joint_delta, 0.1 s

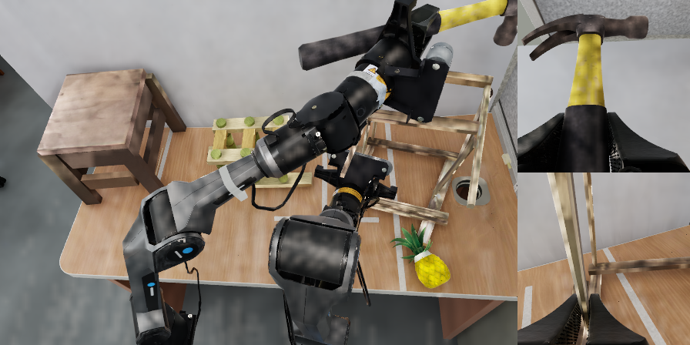R joints -12 90 -21 5 -37 2, 357 -234 98, 87 -21 -45, -27 -96 -8, 7. L joints -64 111 -119 70 28 28, 373 -313 448, 80 -61 -3, -2 3 -100, 32. Camera -118 -200 862, 50 21 -84, 11 -98 -18

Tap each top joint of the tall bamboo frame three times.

R500500500500500500493 L498495501437506556468
